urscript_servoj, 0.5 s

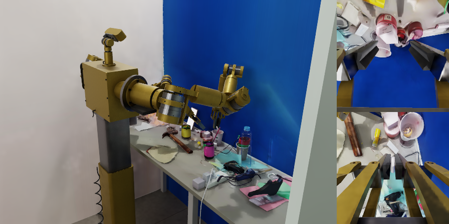R joints -21 64 57 -69 56 113 -31, 523 -228 173, 7 19 -98, 94 -35 0, 8. L joints 26 114 108 52 12 -83 -26, 535 -80 121, 61 -21 -76, 32 95 -1, 62. Camera -727 -1442 890, 55 76 -34, 81 -59 0
servoj([-0.3644, 1.1090, 0.9904, -1.2021, 0.9736, 1.9696, -0.5355]) # right
rq_move(233) # right
servoj([0.4512, 1.9977, 1.8836, 0.9018, 0.2165, -1.4421, -0.4514]) # left
rq_move(80) # left

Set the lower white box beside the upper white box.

servoj([-0.3645, 1.1128, 0.9910, -1.2037, 0.9733, 1.9701, -0.5282]) # right
rq_move(255) # right
servoj([0.3883, 1.9933, 1.9912, 0.8137, 0.1372, -1.4137, -0.5376]) # left
rq_move(76) # left
